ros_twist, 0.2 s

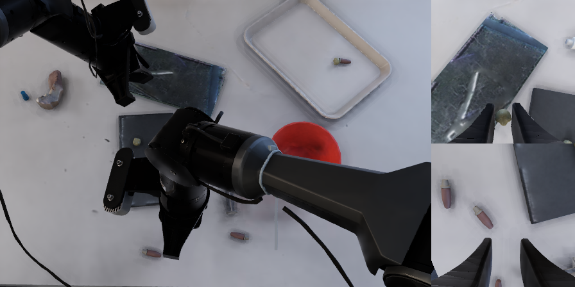R 187 17 53, -2 -1 -100, 99 -16 -2, 23. L 399 91 84, 16 -50 -85, -95 -32 2, 15. Camera 4 8 704, 41 -5 -91, 2 -100 6

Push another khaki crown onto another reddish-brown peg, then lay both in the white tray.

right_twist: {linear: {x: -0.113, y: 0.062, z: -0.012}, angular: {x: -0.01, y: 0.00, z: -0.05}}
right_gripper: {position: 0.023}
left_twist: {linear: {x: 0.000, y: 0.000, z: 0.000}, angular: {x: 0.00, y: 0.00, z: 0.00}}
left_gripper: {position: 0.000}
